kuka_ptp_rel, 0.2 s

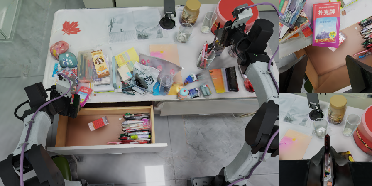R joints -13 116 95 4 -30 -8, 594 -310 697, 91 31 -26, 32 -95 -1, 9. L joints 20 96 57 -20 30 39, 367 330 535, 58 -31 -75, -45 -89 2, 74. Camera 56 51 1362, 39 -2 -92, -6 -100 0

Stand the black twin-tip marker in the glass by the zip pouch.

R: PTP_REL {A1 -0.02, A2 -0.03, A3 -0.72, A4 0.70, A5 -0.02, A6 0.00}
R: GRIP(0.0)
L: PTP_REL {A1 0.07, A2 0.10, A3 0.07, A4 -0.04, A5 -0.01, A6 0.10}
L: GRIP(74.7)
